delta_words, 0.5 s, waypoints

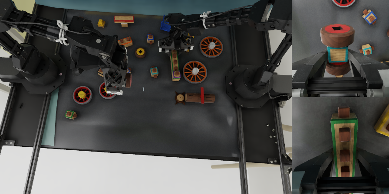R 141 786 440, 2 100 -2, 100 -2 6, 31. L -82 593 235, 1 100 2, 6 -2 100, 31. Camera 811, 1 96 27, 100 -1 0

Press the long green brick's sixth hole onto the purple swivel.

R left 30 up 42 near 10 ccw 39 tipleft 2 close 31 L right 0 close 31
